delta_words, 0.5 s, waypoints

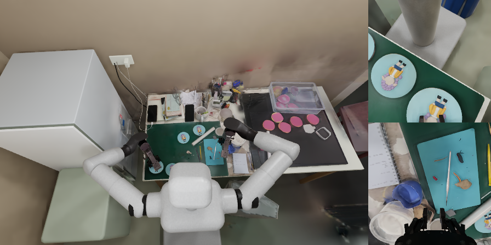R 244 1234 501, -1 100 1, -97 -1 23, 21. L -234 1314 381, 20 94 -27, -81 0 -58, 27. Camera 1364, -2 88 48, 100 2 0

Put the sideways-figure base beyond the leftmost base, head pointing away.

R right 0 ccw 1 open 1 L left 3 down 18 near 21 cw 4 close 4
